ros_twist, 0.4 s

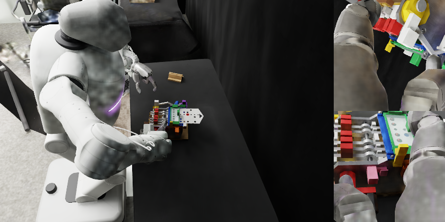R 299 -107 204, 16 99 2, 55 -11 83, 82, tips -60 -50 200, -58 -149 199, -24 -78 97, -5 -82 91, 16 -87 80. L 269 208 131, 9 -63 -77, 98 -6 17, 68, tips -54 57 200, -53 136 200, -25 77 99, -5 79 94, 14 83 85. Camera 259 -829 1058, 8 68 -73, 99 -12 0

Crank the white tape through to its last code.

finished: true
